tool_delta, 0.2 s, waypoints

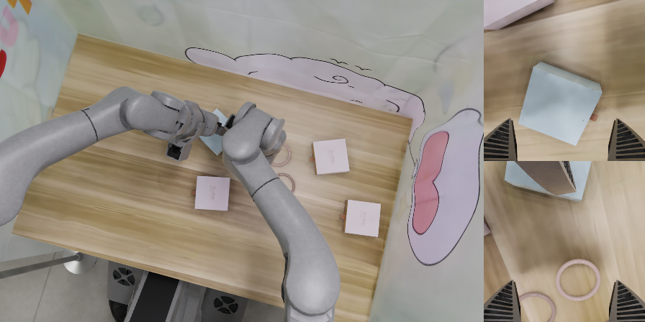R 71 1137 169, 13 99 -3, 51 -5 86, 114. L -82 1135 251, 22 96 17, -90 13 42, 115. Camera 1198, 0 99 13, 100 0 0

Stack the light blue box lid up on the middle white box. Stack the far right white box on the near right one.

R420546506492475463502 L503487502496499536502
